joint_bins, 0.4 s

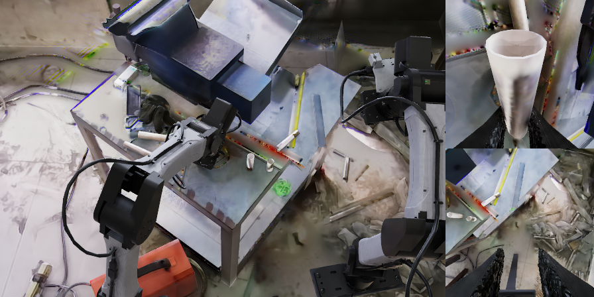R joints -14 77 99 -85 -6 -12, 272 -328 303, 46 0 -89, -2 -100 -1, 38. L joints -40 112 84 -39 -15 -96, 377 22 75, 44 -4 -90, 76 -51 40, 23. Camera -249 88 1106, 51 -9 -85, -17 -98 0

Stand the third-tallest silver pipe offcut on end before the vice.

128 128 128 128 128 128 104 112 117 95 168 88 163 0
